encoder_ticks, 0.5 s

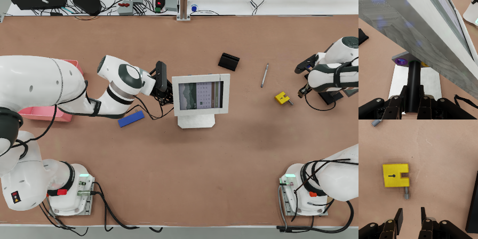R joints 31 -6 -39 -154 -12 147 -30, 395 -576 101, -3 -5 -100, 55 -83 2, 33. L joints -67 5 16 -137 -92 151 117, 336 41 181, -1 -73 -68, -100 -5 6, 22. Camera -96 30 1036, 36 0 -93, 0 -100 0
2406,1981,1605,291,1910,3721,1708,33,1283,2109,2230,492,1002,3770,3374,22

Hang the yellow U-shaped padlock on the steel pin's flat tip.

2399,1934,1594,253,1917,3738,1683,33,1282,2109,2229,494,1004,3771,3370,0
